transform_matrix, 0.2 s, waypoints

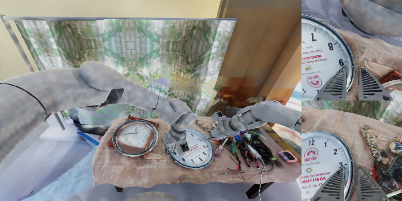R 568 -342 42, 41 16 -90, 34 -94 -1, 36. L 478 -84 36, 18 7 -98, -34 94 0, 36. Base. Camera 41 26 674, 84 0 -55, 0 -100 1
right matrix: 0.846 0.339 0.411 0.568 0.301 -0.941 0.156 -0.342 0.439 -0.008 -0.898 0.042; gripper: 0.036
left matrix: -0.920 -0.345 0.184 0.478 -0.338 0.939 0.070 -0.084 -0.197 0.003 -0.980 0.036; gripper: 0.036
base: 0.000 0.000 0.000

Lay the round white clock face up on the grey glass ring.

right matrix: 0.847 0.339 0.410 0.568 0.301 -0.941 0.156 -0.342 0.438 -0.009 -0.899 0.040; gripper: 0.037
left matrix: -0.920 -0.344 0.186 0.478 -0.337 0.939 0.070 -0.085 -0.199 0.001 -0.980 0.036; gripper: 0.037
